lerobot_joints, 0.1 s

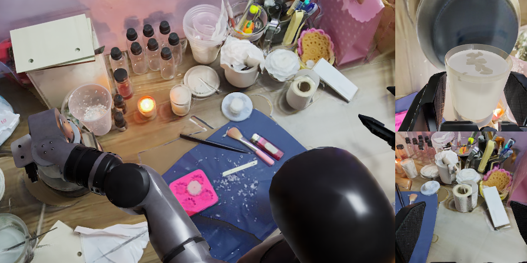R joints 5 -25 -57 -33 19 52 69, 230 -274 178, 88 38 -29, 39 -92 -5, 82. L joints -96 31 114 54 9 50 73, 371 285 114, 19 -5 -98, 98 -1 19, 49. Camera -43 183 987, 38 -14 -91, -35 -94 0
{"right_j1.pos": 5.3, "right_j2.pos": -25.5, "right_j3.pos": -57.1, "right_j4.pos": -32.8, "right_j5.pos": 18.8, "right_j6.pos": 51.7, "right_j7.pos": 68.6, "right_grip.pos": 100, "left_j1.pos": -96.1, "left_j2.pos": 30.7, "left_j3.pos": 113.9, "left_j4.pos": 53.8, "left_j5.pos": 9.1, "left_j6.pos": 49.8, "left_j7.pos": 72.6, "left_grip.pos": 60}

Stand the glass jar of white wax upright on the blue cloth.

{"right_j1.pos": 5.3, "right_j2.pos": -25.5, "right_j3.pos": -57.1, "right_j4.pos": -32.8, "right_j5.pos": 18.8, "right_j6.pos": 51.7, "right_j7.pos": 68.6, "right_grip.pos": 100, "left_j1.pos": -97.8, "left_j2.pos": 30.5, "left_j3.pos": 113.8, "left_j4.pos": 52.3, "left_j5.pos": 9.4, "left_j6.pos": 50.5, "left_j7.pos": 74.0, "left_grip.pos": 9}
